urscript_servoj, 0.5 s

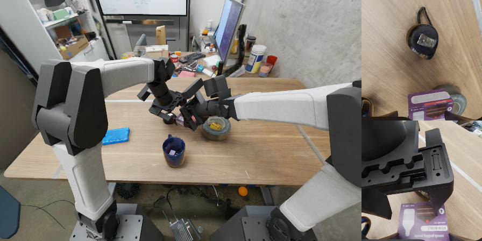R joints 29 96 59 -2 -19 -19, 363 -3 96, 49 63 -60, 82 -58 6, 67. L joints -21 109 91 -54 8 -77, 368 39 116, 22 -24 -95, 78 -53 32, 74. Camera -61 26 545, 69 2 -73, 2 -100 -1
servoj([0.5035, 1.6696, 1.0266, -0.0396, -0.3229, -0.3250]) # right
rq_move(25) # right
servoj([-0.3633, 1.9063, 1.5796, -0.9422, 0.1394, -1.3488]) # left
rq_move(0) # left

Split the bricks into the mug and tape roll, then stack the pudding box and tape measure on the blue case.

rq_move(165) # right
servoj([-0.3643, 1.8922, 1.5667, -0.9047, 0.1499, -1.3434]) # left
